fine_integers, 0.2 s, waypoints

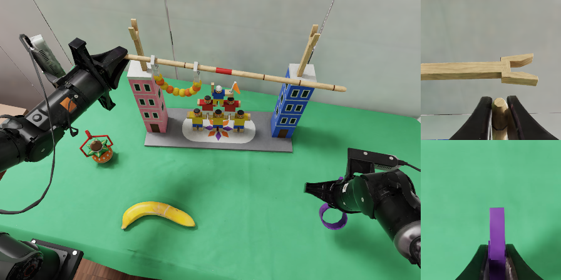R 267 -298 128, 30 -8 -95, -4 -100 7, 10. L 379 194 339, 94 -34 0, 0 1 100, 10. Camera 10 -66 724, 49 11 -86, 21 -98 0
26667,-29826,12803,30265,-418,4723,955,37926,19426,33934,13507,9553,9460,978

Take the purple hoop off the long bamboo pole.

24284,-30579,9677,30641,-335,2000,0,37922,19410,33937,13506,9553,9459,0
